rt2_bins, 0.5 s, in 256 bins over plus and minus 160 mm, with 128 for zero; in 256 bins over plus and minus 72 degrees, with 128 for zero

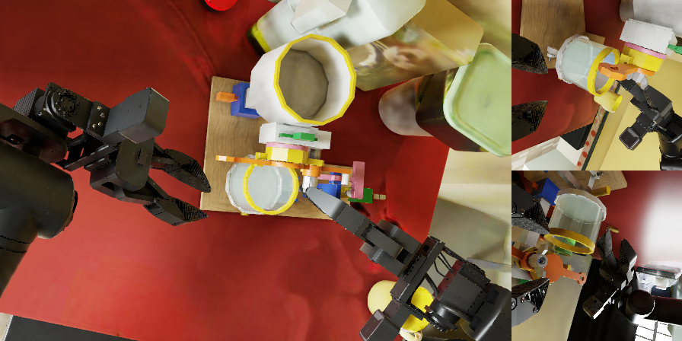R 452 3 188, 31 92 -24, -15 29 94, 59. L 399 118 108, -13 -93 -35, -92 -2 40, 35. Camera 366 336 868, 12 -35 -93, 28 -89 37

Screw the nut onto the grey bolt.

0 129 128 129 95 120 126 89 128 128 128 128 128 128 158
